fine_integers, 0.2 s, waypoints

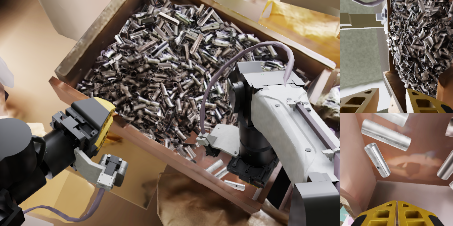R 293 -143 25, -21 -23 -95, 95 -29 -14, 0. L 292 130 149, 84 -41 -34, -31 15 -94, 27. Camera 108 -28 702, 36 10 -93, 27 -96 0
29301,-14267,2521,24293,18410,-4802,0,29210,13031,14949,-11459,18450,-12872,2660

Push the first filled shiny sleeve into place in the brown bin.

28886,-14004,1406,24474,18490,-5491,0,29203,13023,14936,-11444,18450,-12875,2672
